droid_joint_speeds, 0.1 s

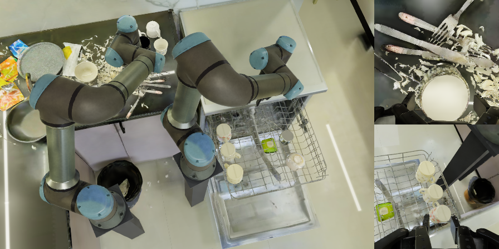R joints 5 -80 119 -105 -99 -49, 123 -555 67, -19 41 -89, 58 78 24, 33. L joints 43 -58 92 -125 -91 -32, 534 -178 49, -1 0 -100, 25 97 0, 88. Camera -331 16 1489, 32 -17 -93, -47 -89 0

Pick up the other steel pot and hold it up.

[0.00, 0.00, 0.00, 0.00, 0.00, 0.00, 0.62, 0.00, 0.04, 0.04, -0.08, 0.00, 0.00, 0.00]
